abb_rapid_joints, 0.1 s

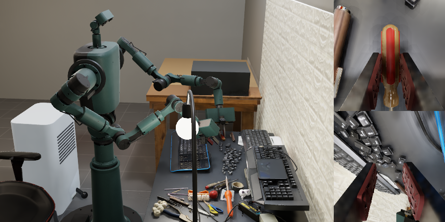R joints 132 -120 74 72 -8 -79 -39, 566 -100 75, 57 35 -74, -79 48 -38, 23. L joints -139 -105 115 -43 -32 74 50, 614 112 21, 12 -48 -87, -97 -25 0, 15. Camera 514 -1776 839, -10 93 -34, 99 10 0
T_ROB_R: MoveAbsJ [131.8,-119.9,73.6,72.3,-8.3,-78.7,-38.9], vmax, fine, tool0;
T_ROB_R: g_MoveTo 22.7;
T_ROB_L: MoveAbsJ [-139.4,-105.4,115.0,-43.1,-31.7,73.8,49.6], vmax, fine, tool0;
T_ROB_L: g_MoveTo 15.1;

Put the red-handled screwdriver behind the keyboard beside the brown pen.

T_ROB_R: MoveAbsJ [132.2,-120.0,73.7,71.9,-8.0,-78.6,-38.9], vmax, fine, tool0;
T_ROB_R: g_MoveTo 21.7;
T_ROB_L: MoveAbsJ [-139.6,-105.5,115.1,-42.6,-31.7,73.6,49.6], vmax, fine, tool0;
T_ROB_L: g_MoveTo 34.1;
